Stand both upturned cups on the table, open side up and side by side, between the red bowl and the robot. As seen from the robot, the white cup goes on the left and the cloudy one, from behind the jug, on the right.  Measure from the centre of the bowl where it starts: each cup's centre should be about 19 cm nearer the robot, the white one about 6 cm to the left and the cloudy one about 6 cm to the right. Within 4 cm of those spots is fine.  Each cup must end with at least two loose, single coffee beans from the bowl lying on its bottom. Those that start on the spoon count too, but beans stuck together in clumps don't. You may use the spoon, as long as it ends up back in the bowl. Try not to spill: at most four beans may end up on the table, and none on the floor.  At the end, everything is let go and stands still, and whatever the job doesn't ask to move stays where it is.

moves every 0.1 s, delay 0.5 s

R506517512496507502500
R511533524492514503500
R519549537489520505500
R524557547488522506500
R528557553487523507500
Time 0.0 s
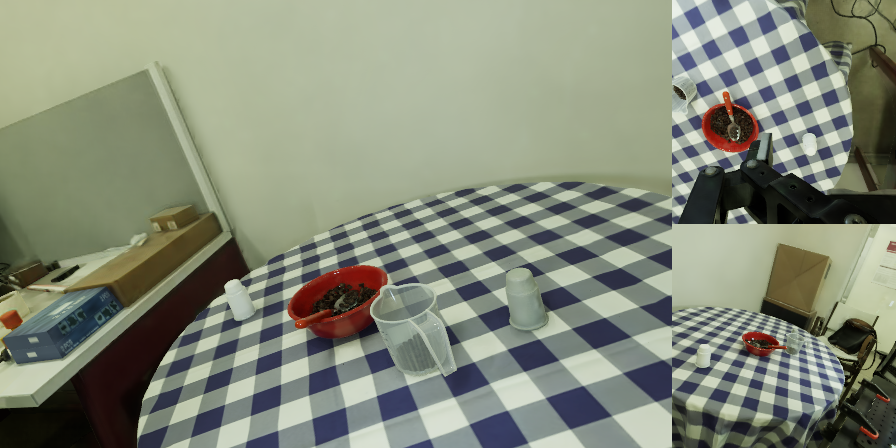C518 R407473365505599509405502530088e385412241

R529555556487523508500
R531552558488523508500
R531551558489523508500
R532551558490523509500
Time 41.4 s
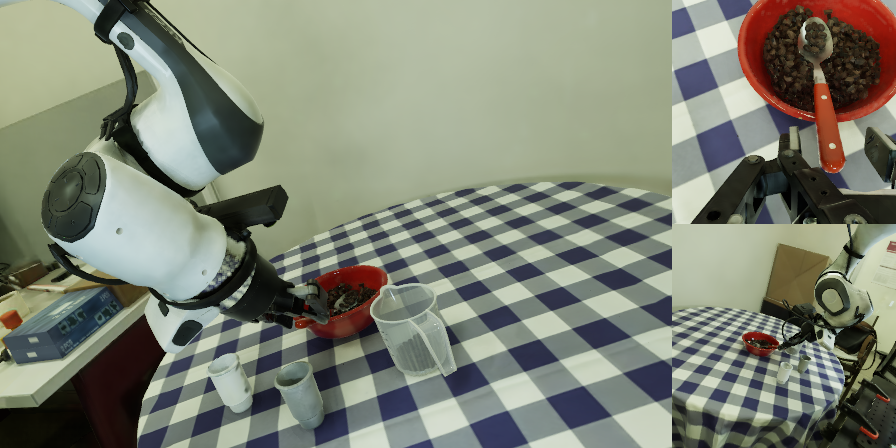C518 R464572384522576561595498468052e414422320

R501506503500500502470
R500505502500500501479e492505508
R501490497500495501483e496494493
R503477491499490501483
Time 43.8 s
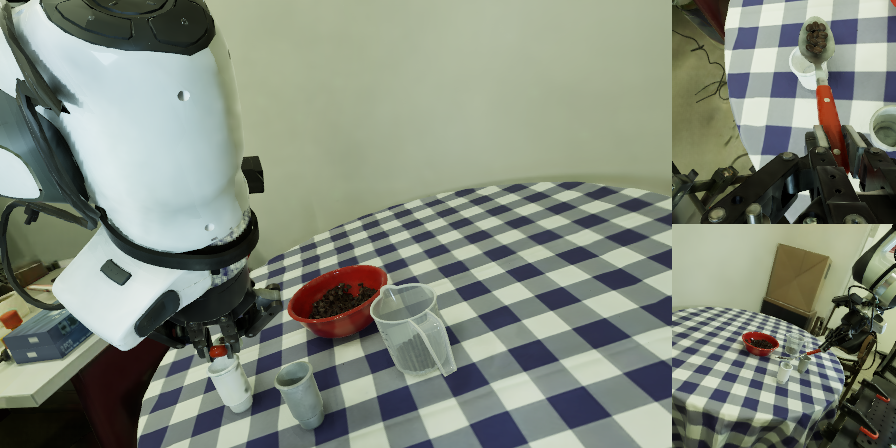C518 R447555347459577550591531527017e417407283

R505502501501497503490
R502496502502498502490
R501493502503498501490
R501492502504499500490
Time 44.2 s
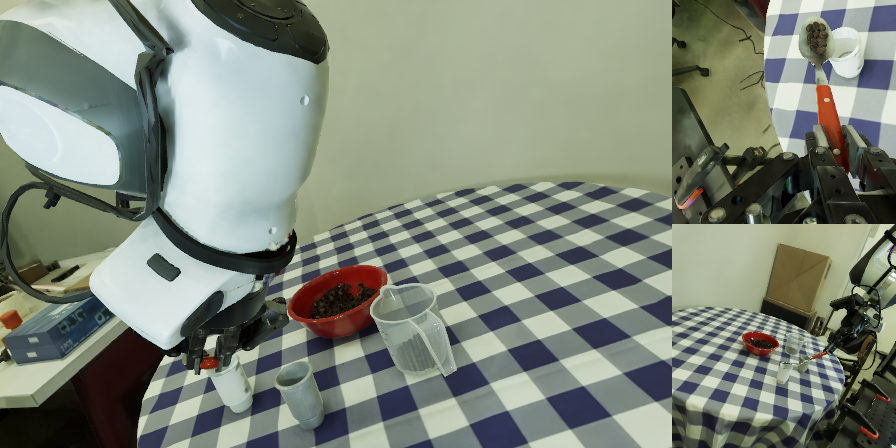C518 R447556345444572541583544535017e420409290

R501493502504499500490
R500494502503499500490
R499495502
R498495502
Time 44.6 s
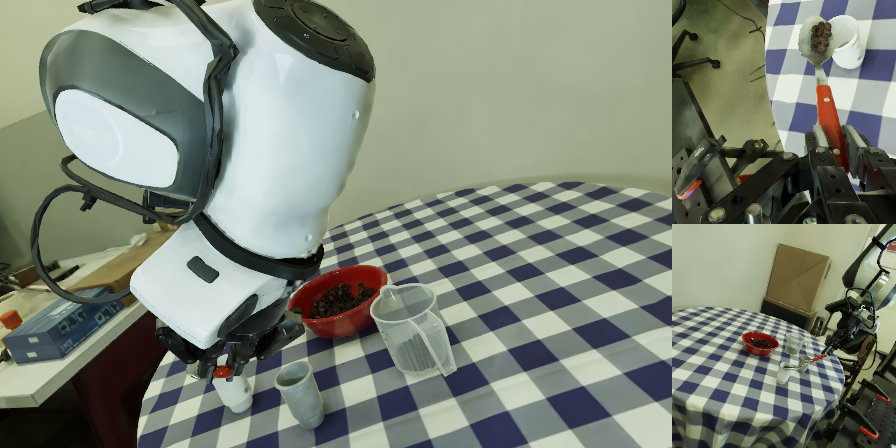C518 R448558345442572538581547535017e423411296

R498496501
R498497501
R499498500
R498500499
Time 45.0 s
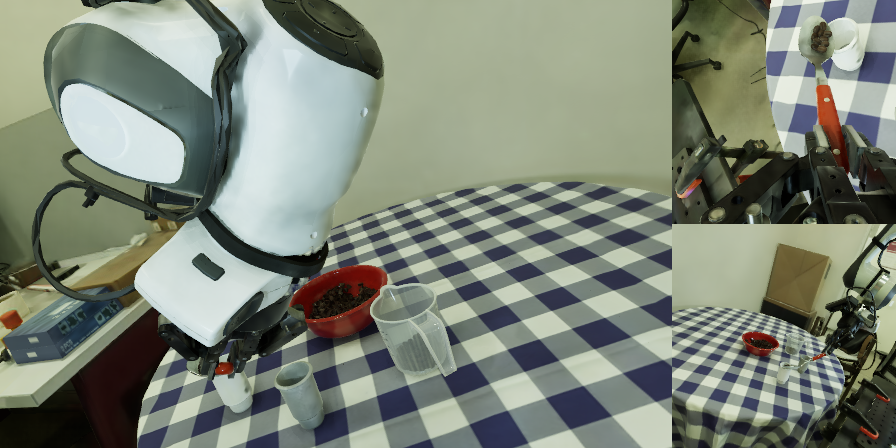C518 R449557345442571539581547536017e423411296

R498501498
R498501498
R498501498
hold
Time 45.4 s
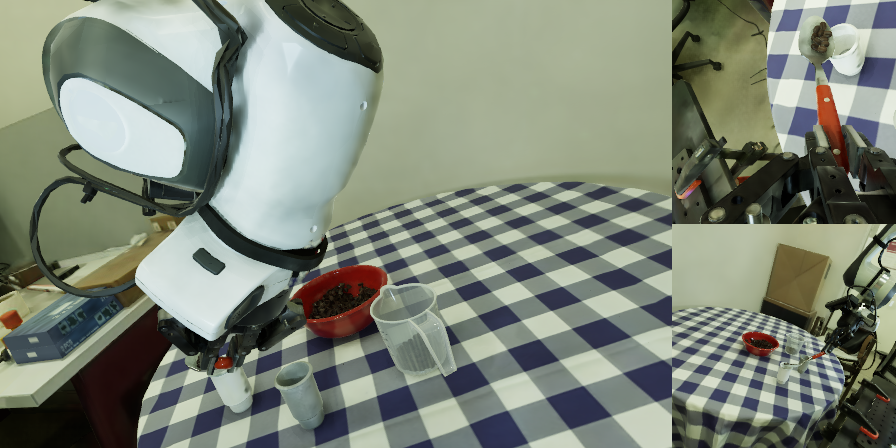C518 R449556346442571540581546538017e423411295

hold
hold
hold
hold
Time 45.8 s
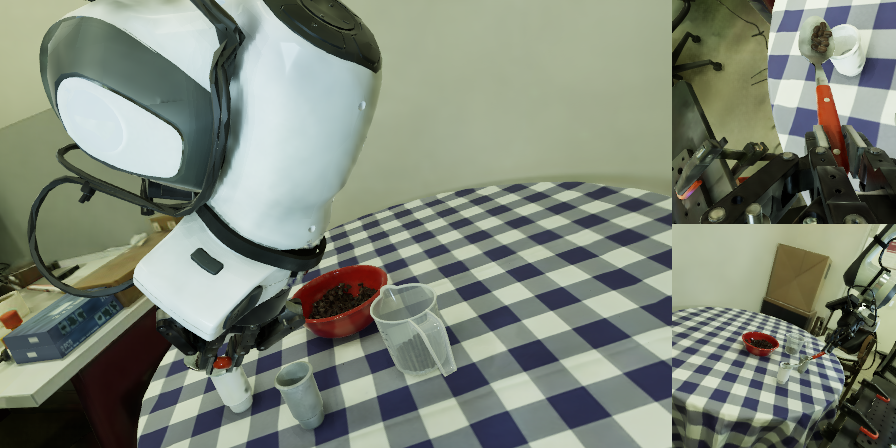C518 R448556345441571540581546537017e423411295

R503502500498501504490
R505503501496501507490
R507504501495502511490
R511507502493502512490
R512510502491501512490
R512512503491500512490
R511512503491500512490
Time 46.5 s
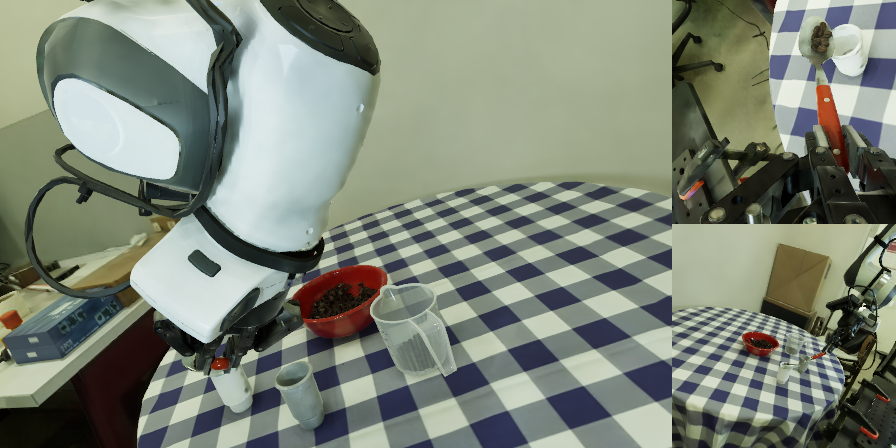C518 R447556345440569540580547537017e423411295

R510512504491500511490
R509511503491500510490
R508511504491499510490
R507510504493499508490
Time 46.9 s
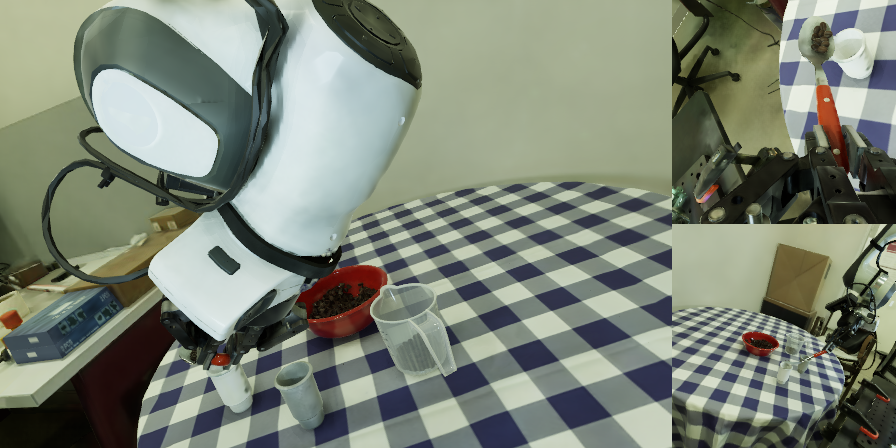C518 R449555345435565540576555535017e426413298

R506509504494499506490
R505509503495500504490
R503507502496500503490
R503506503496500503490
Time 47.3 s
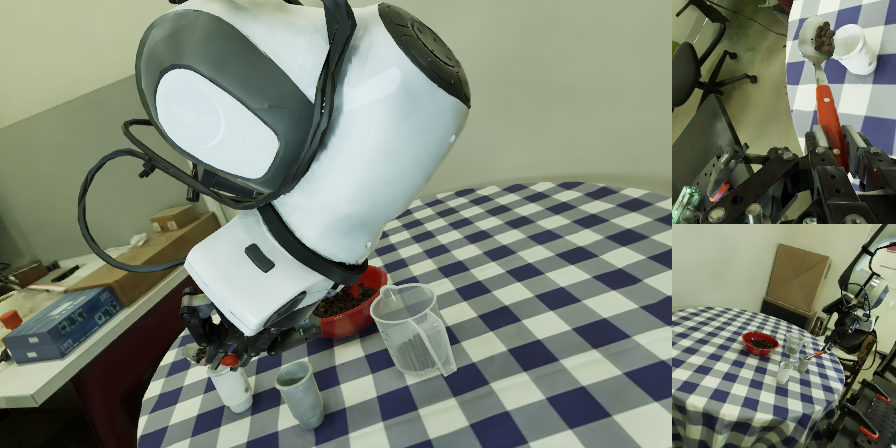C518 R450556345429560537570564532017e430417304

R503505503496500503490
R503506503497500502490
R502505501
R501504500
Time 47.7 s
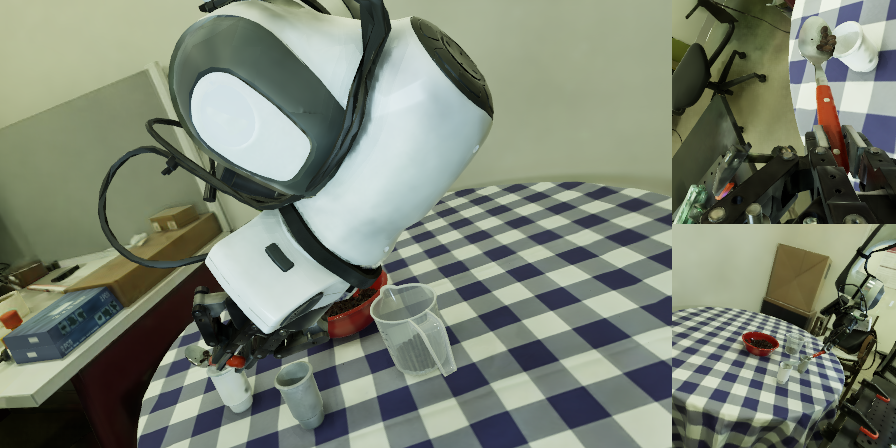C518 R451556346427559535569566531017e431419307

hold
hold
R500498501
R500497501
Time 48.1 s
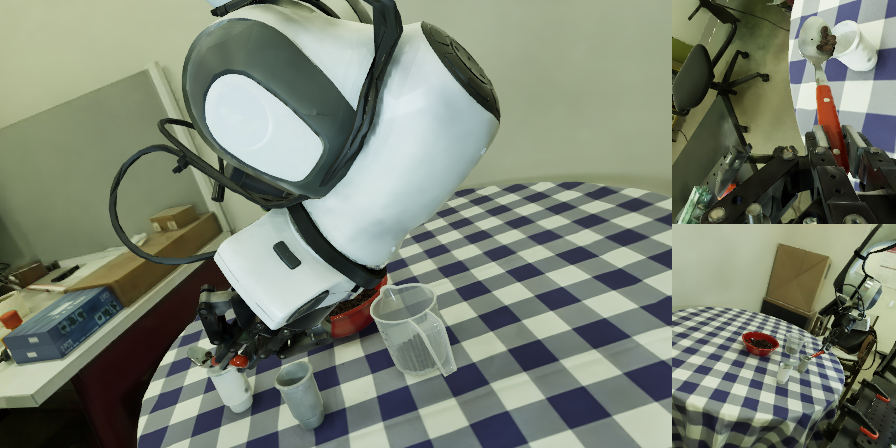C518 R451557346426558534567568529017e432420308

R500497501
R499498501
R499498501
R499498501
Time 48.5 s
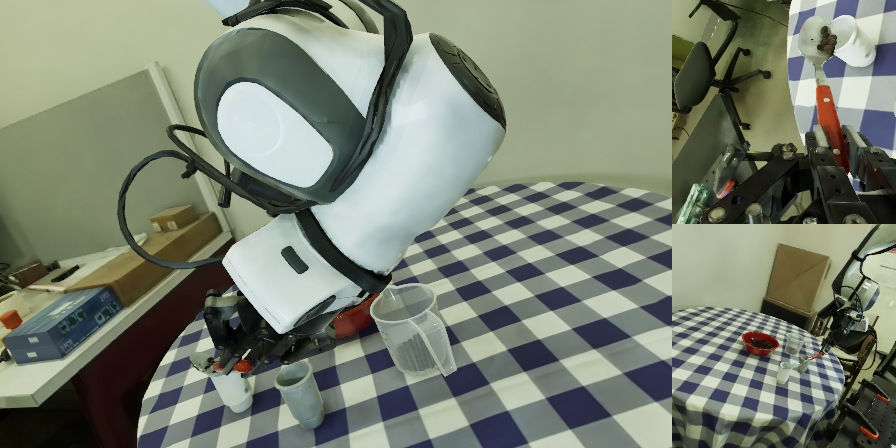C518 R452559346426558533567569528017e433422310

R499498501
R499498501
R499498501
R499498501
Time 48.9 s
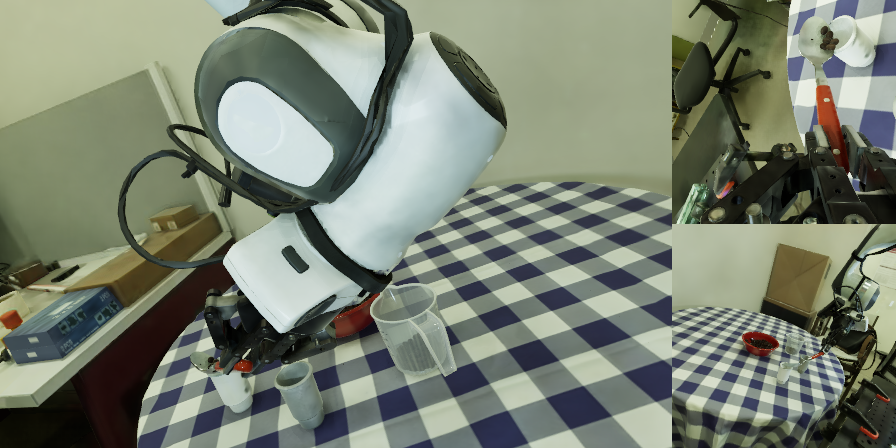C518 R452559346426558533567569528017e433422310

R499498500
hold
hold
hold
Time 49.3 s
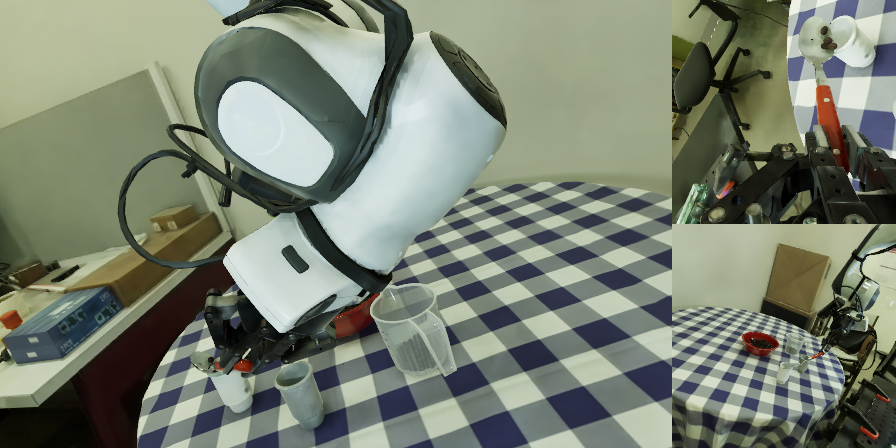C518 R452558346426558533567569528017e433422310

hold
hold
hold
hold
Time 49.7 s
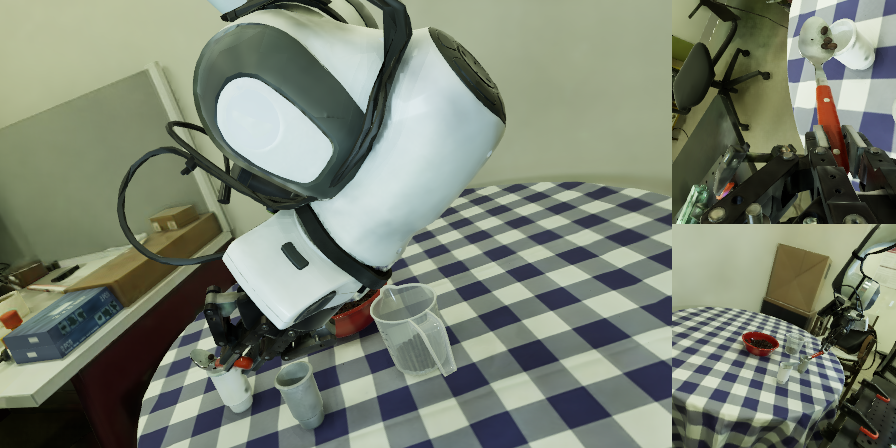C518 R452558346426558533567568529017e433421309

hold
hold
R499497500503499494490
R496493499506499488490
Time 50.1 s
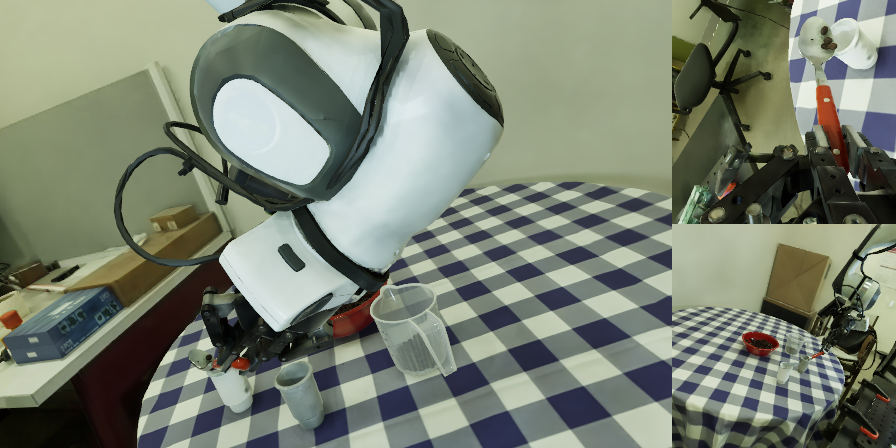C518 R451558346426558534567569529017e432421309

R499490496507499484490
R500487493508498482490
R513487486505498485490
R526488478502497488490
R538491472499497491490
R545495470497497492490
R549497470495497493490
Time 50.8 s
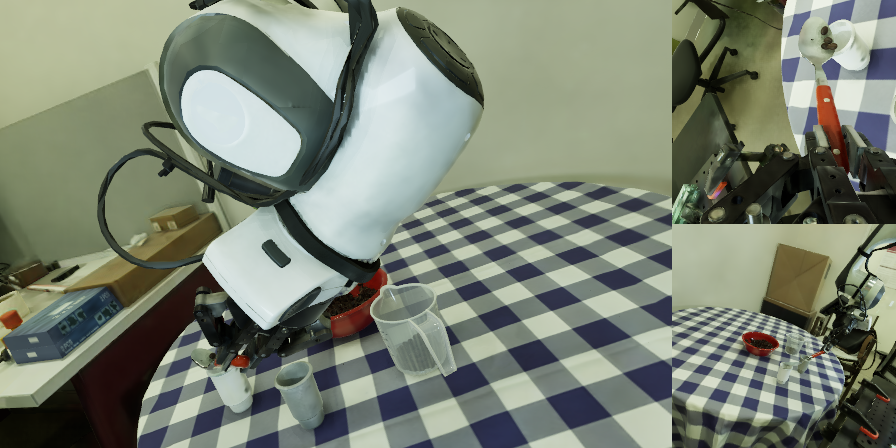C518 R452557346431563536572562531017e430418305

R551497472495496494490
R541502479494496497490
R530507485494496501490
R519513491493496505490
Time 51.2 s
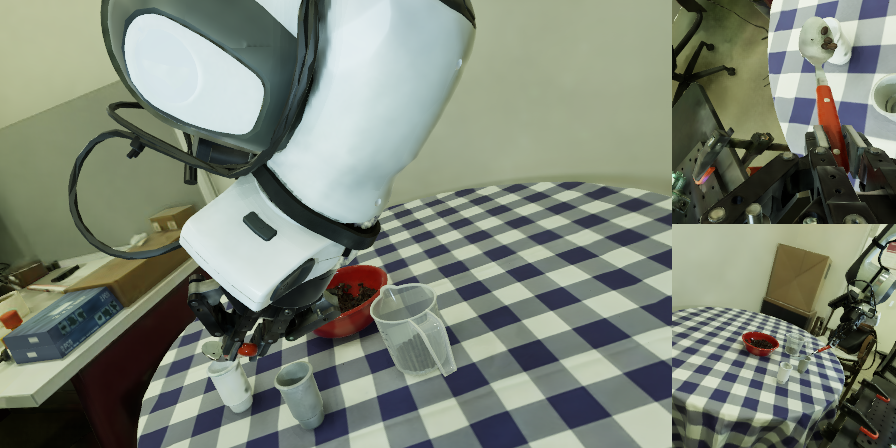C518 R460552339439569538579553531017e427413296

R513517494492496508490
R511517496491497510490
R511516499491497512490
R511514501491498513490
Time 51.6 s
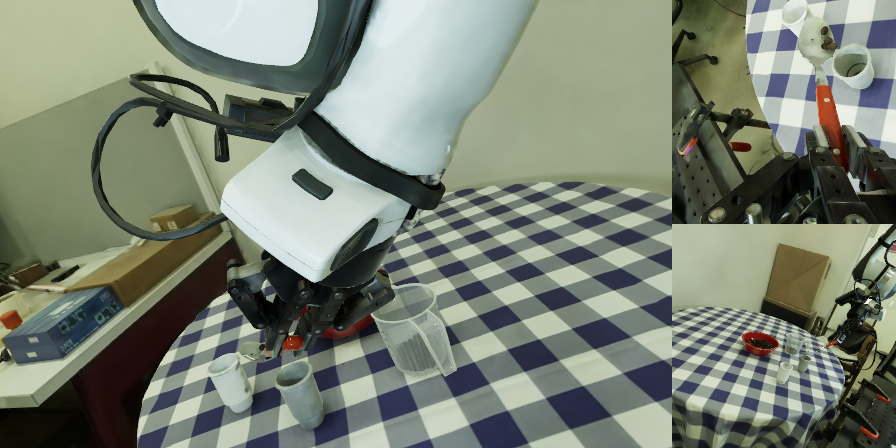C518 R471550334443573537582549530017e429413295

R512513502491498513490
R512513502491499514490
R512513502492499514490
R512513502492499514490e532535523
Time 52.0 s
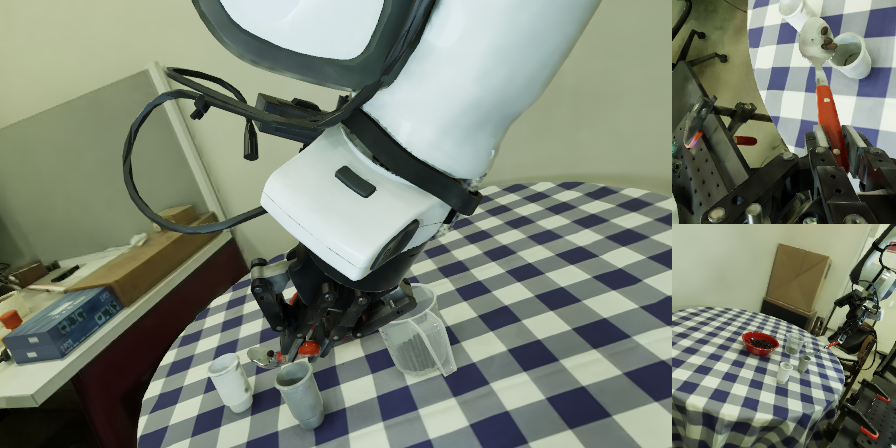C518 R473551332438571534579555527017e433417300

R512513503492499514490
R512513503492499514490
R511513502492499514490
R510513502491499515490
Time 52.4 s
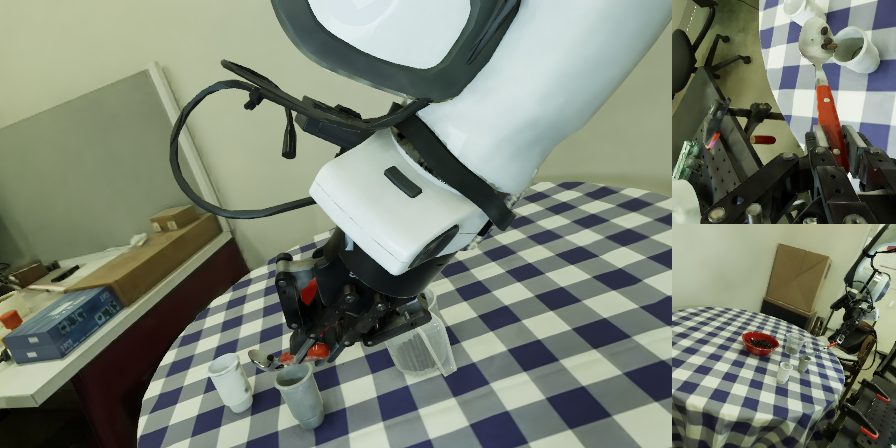C518 R475552332430565531571566523017e438422306

R510513503491499515490
R509512502493498511490
R507512502496497507490
R505510502497497505490
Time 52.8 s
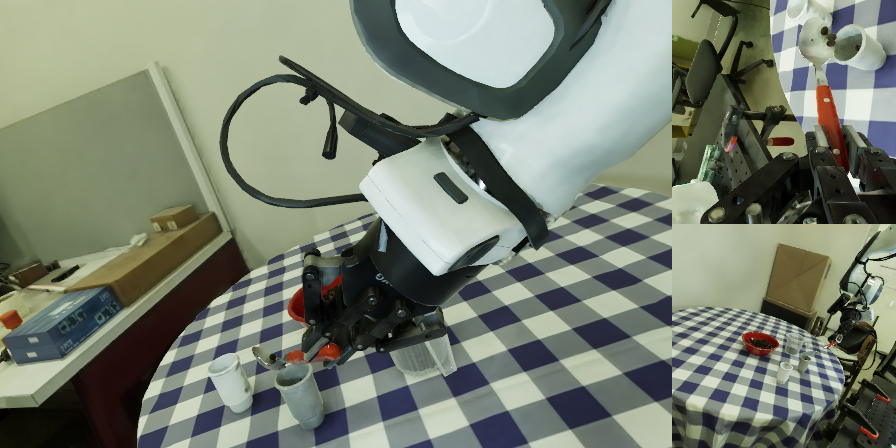C518 R477553333423556529562577517017e445430310

R503508502498497504490
R503507502498498503490
R503507502498498502490
R503507501499498502490
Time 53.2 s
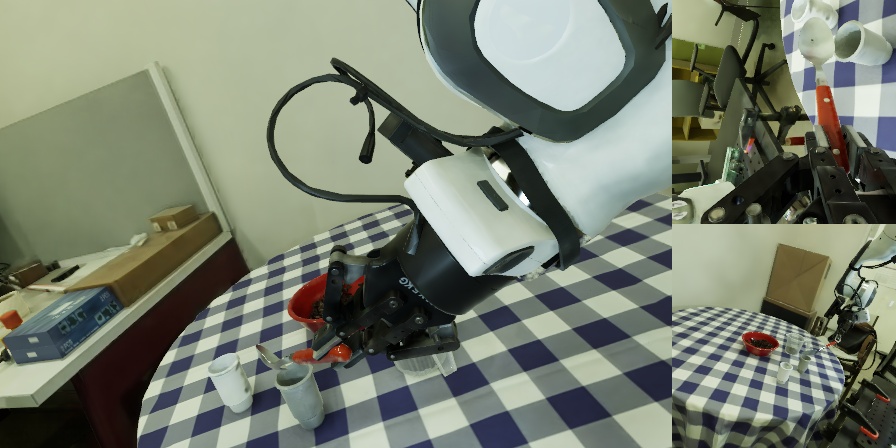C518 R478555333418550527554583512017e450436312

R502506500
R501504499
hold
hold
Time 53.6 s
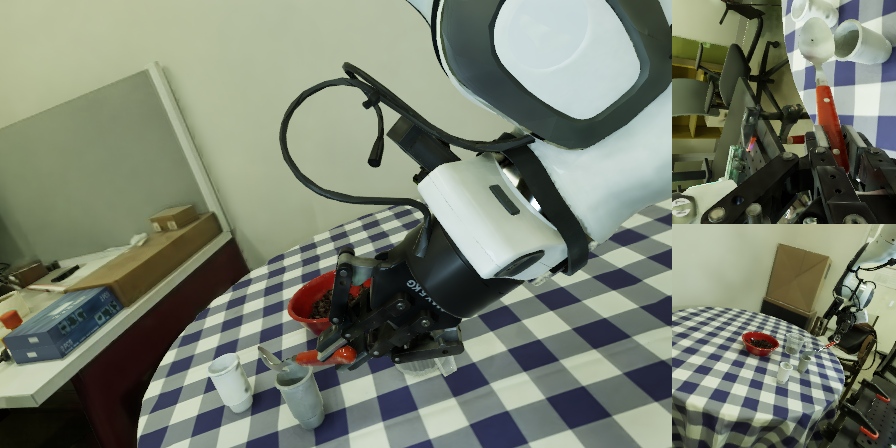C518 R479555334417549526553584511017e452438313

R500497500
R499497500
R499497500
R498497500
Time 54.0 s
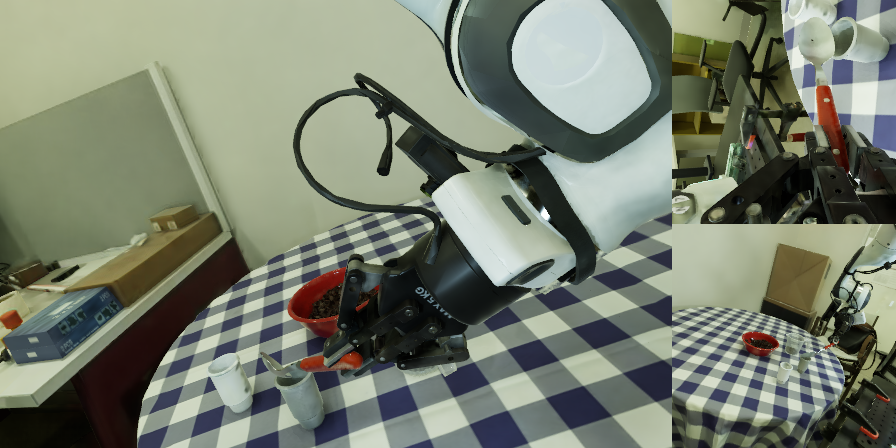C518 R479557334415547524551585511017e453441314

R498497500
R498497500
R498497500
R494492498504502493490
R489486496507504486490
R485483496510506479490
R480481499512508475490
R477481506513510474490
R475482511513511473490
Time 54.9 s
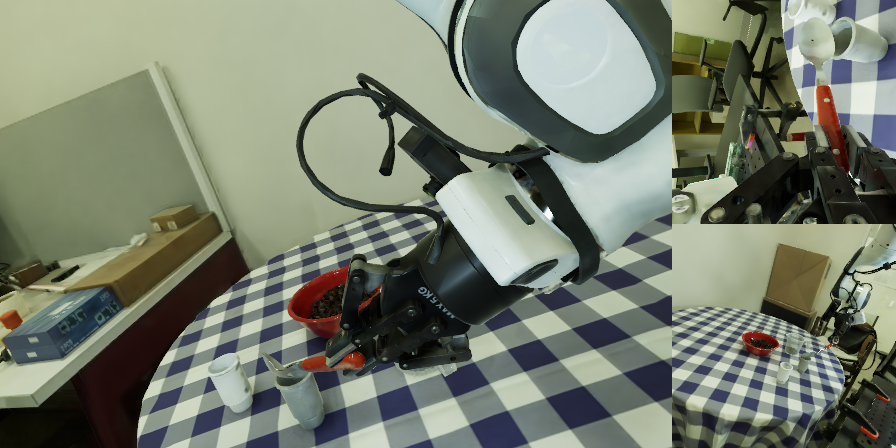C518 R480557334415548524551585512017e452440314

R475486517512512473490
R475488521511512474490
R476492527511513474490
R478494530510513475490
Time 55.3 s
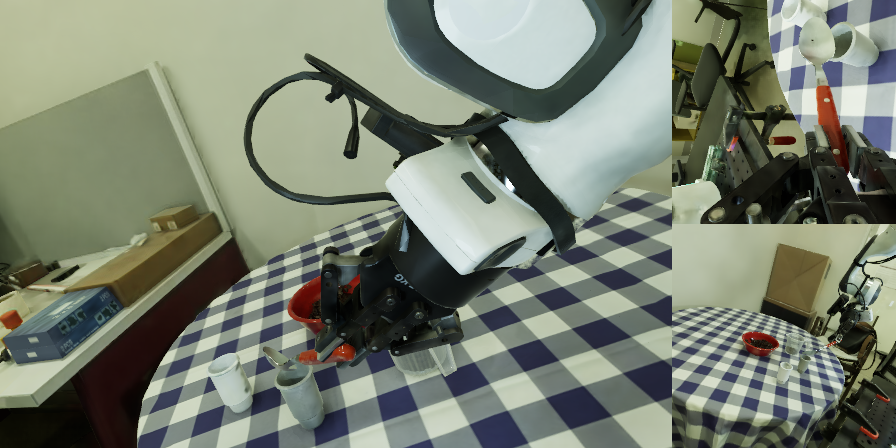C518 R479553333425559531565574516017e445429309

R481498534509514476490
R483502537507514476490
R486506535505513479490
R488510531502512482490
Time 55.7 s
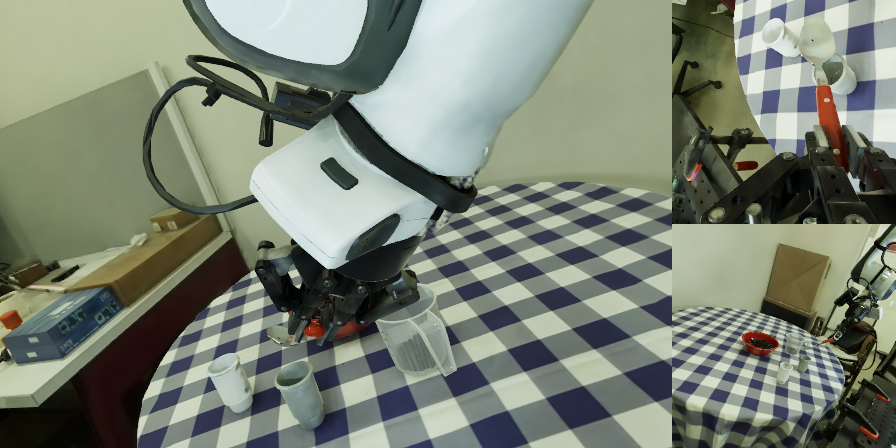C518 R475550338446572544583553515017e430414296

R492513526501511484490
R496515524500510486490
R498518522498510487490
R500522520497510488490
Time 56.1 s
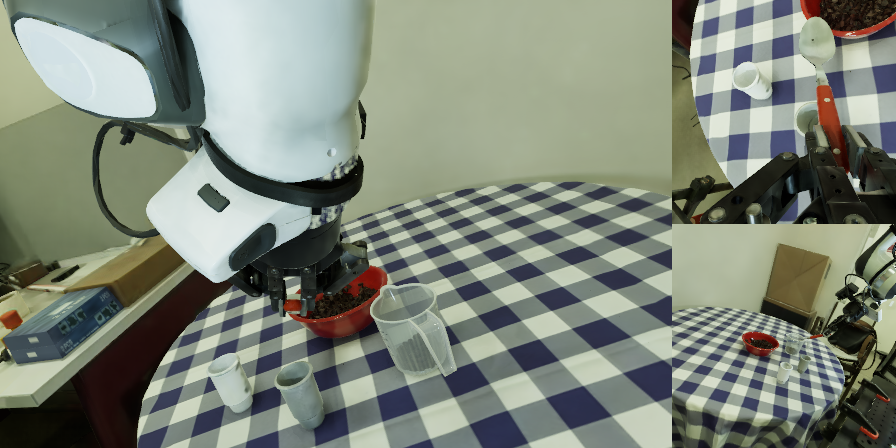C518 R470548350470577557595531508017e420408285

R502527521496510489490
R504530522495510489490
R505534523495510490490
R505537524494511490490
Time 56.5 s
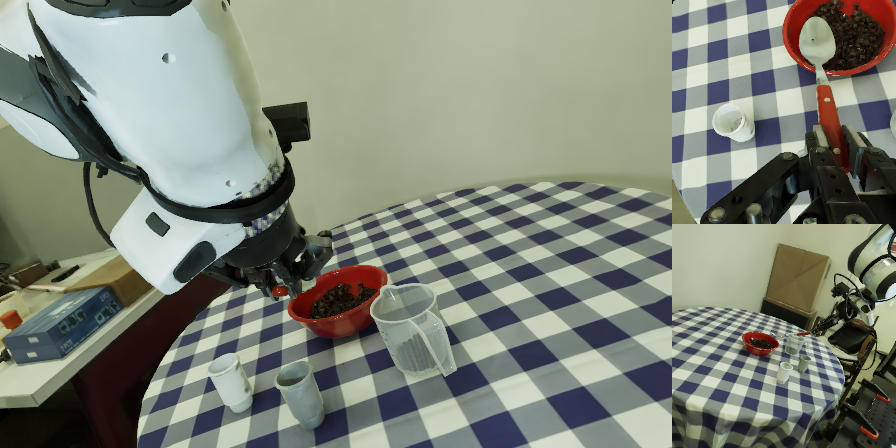C518 R467549362488576563598518498017e416407286

R505541523493512491490
R504545523493512492490
R503546519493511493490
R502546514493511494490
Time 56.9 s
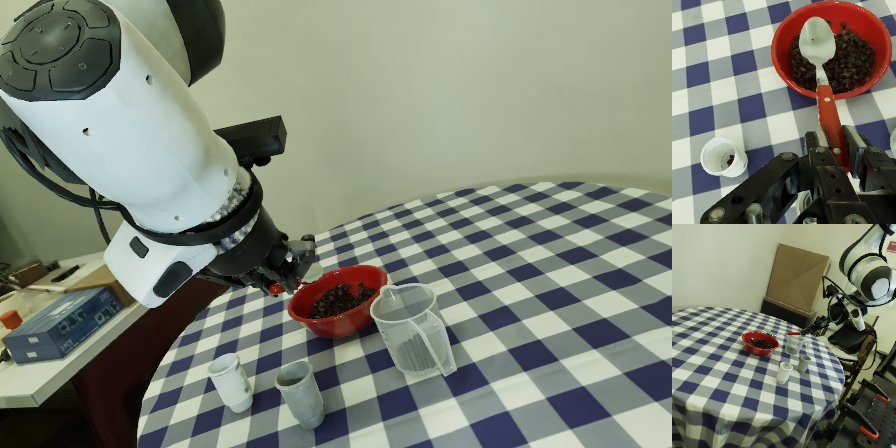C518 R465552371500575566599510488017e415409294

R503541508493509495490
R503536504494507496490
R505526500494504497490
R506518496495503497490
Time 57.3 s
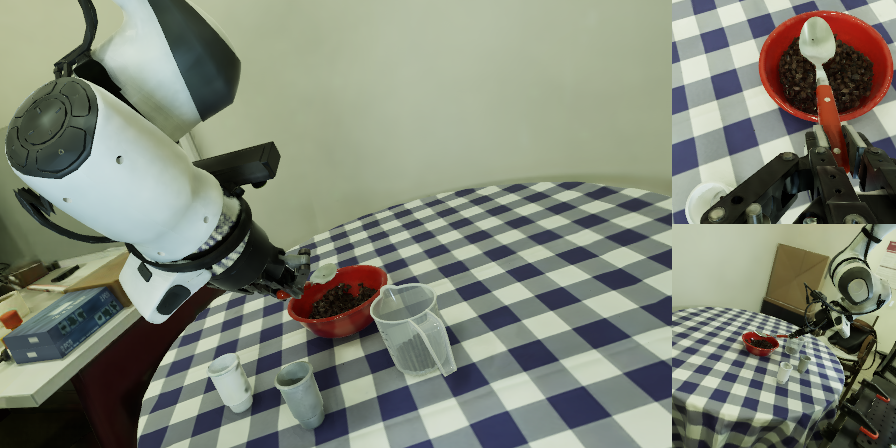C518 R464559380512573567597505477017e414413306

R506513495496502497490
R505510493496502497490
R504509493496501497531
R503509492496501497531
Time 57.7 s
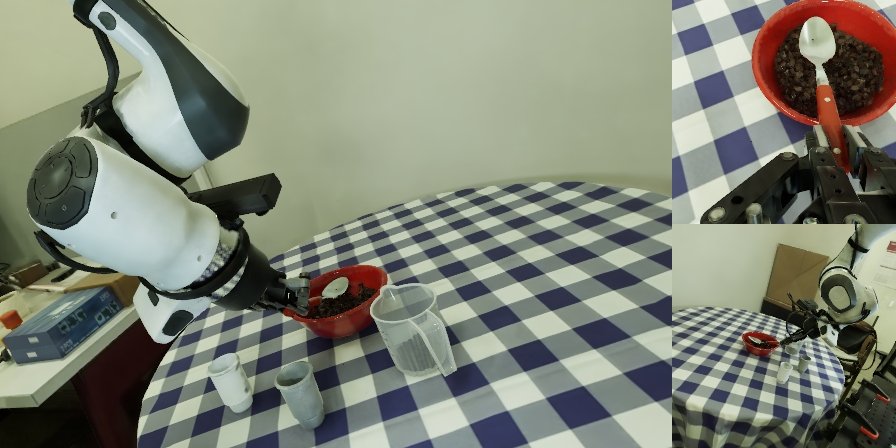C518 R463568385519574564595502469017e412419317

R503508493496501498531
R502507494496500499522
R500495491497500499513
R498483487e492487484
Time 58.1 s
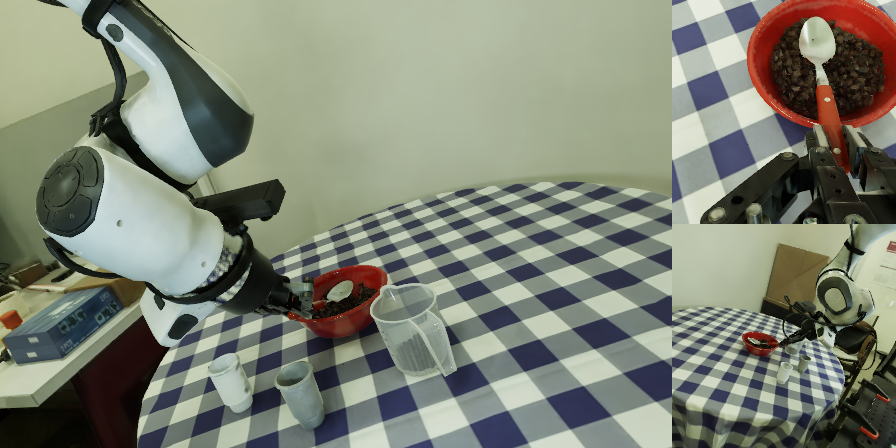C518 R463570386521575563595501467017e411421320

R495472484e492479471
R490463482
R485453478
R483446475502499503500
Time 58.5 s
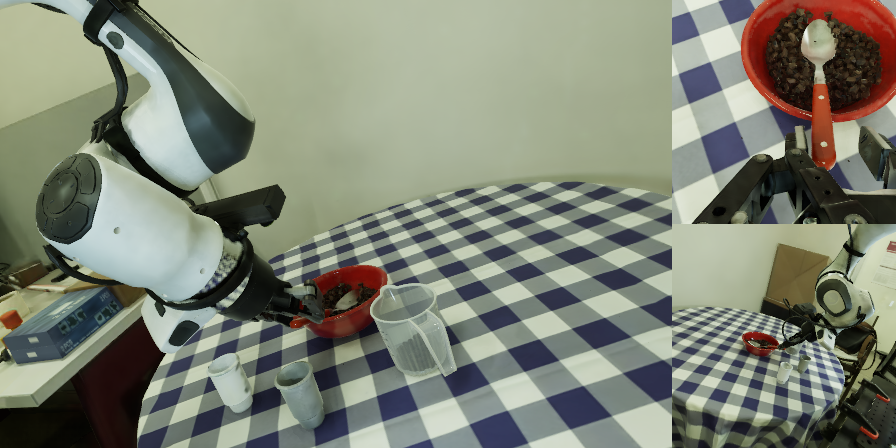C518 R464572384522576561594499467048e410421320

R485454479503499503500
R487466485504498502500
R488479489503498502500
R490488491502498502500
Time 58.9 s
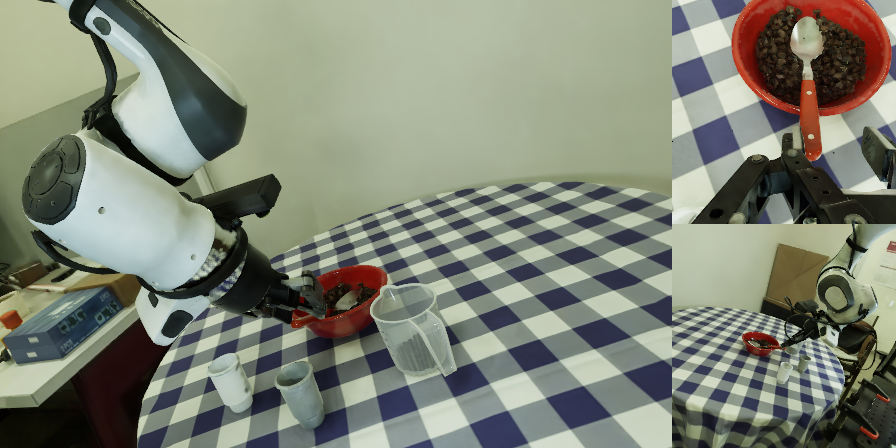C518 R465568381525577558594495466048e408419318

R491492493501498502500
R492493494
R493493495
R495493497
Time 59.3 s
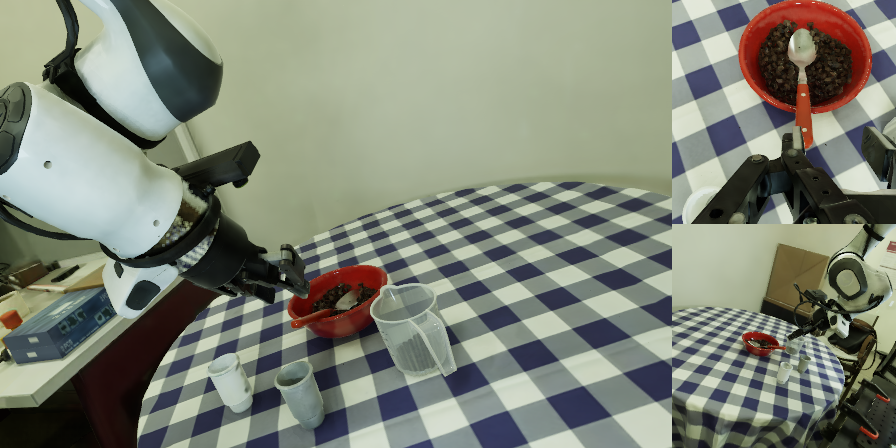C518 R463557377525577559594496465048e409413307

R497495499
R500497500
hold
R502502500
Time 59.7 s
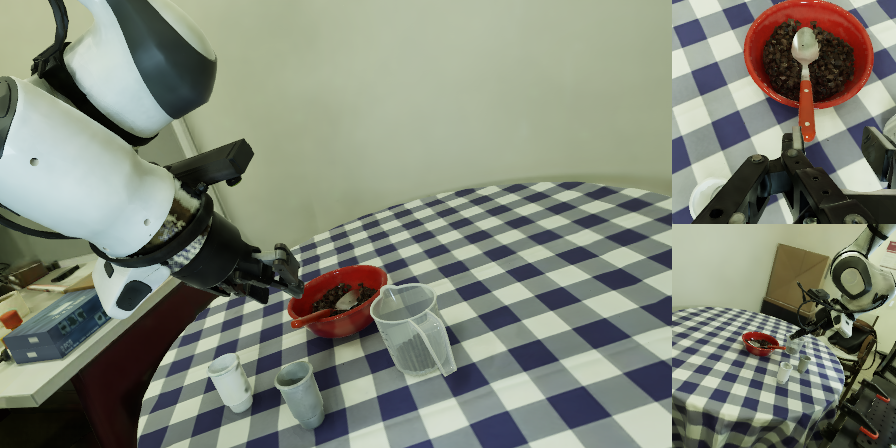C518 R462556376523577559594497467048e409412304

R503503500
R503503500
R502503500
R502503500
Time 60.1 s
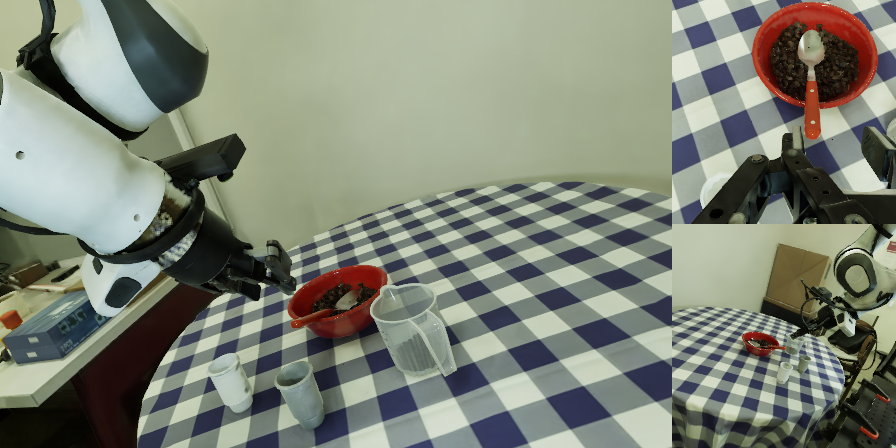C518 R460555376522576561595498468048e410410301

R501503501
R500503501
R500503501
R500503501
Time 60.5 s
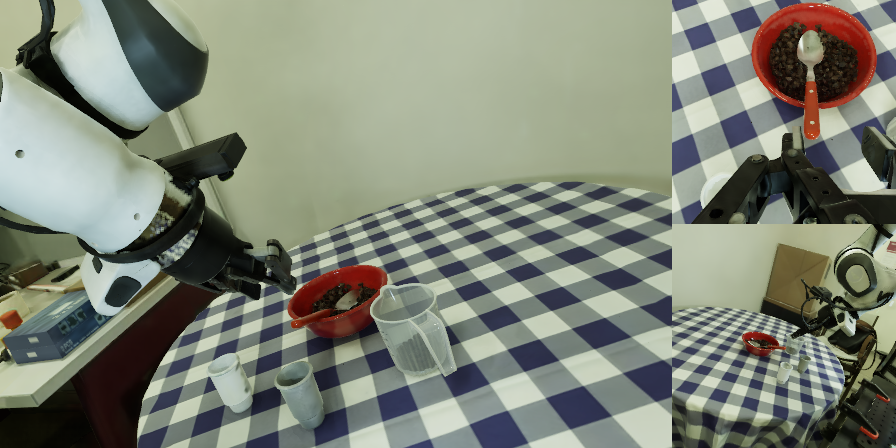C518 R461554375522576561594499467048e410410301

R500502501
R501501502
R501500502
R502499502
R502499502
R502499502
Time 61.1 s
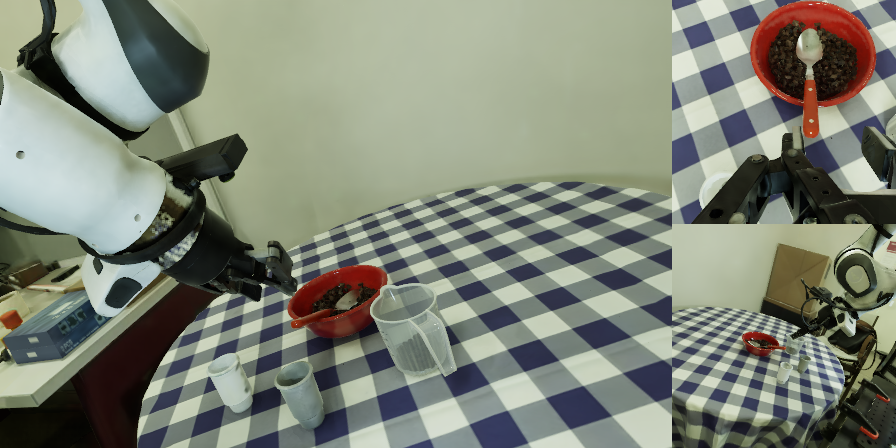C518 R461555375522577560594499467048e410410301

hold
hold
hold
hold
hold
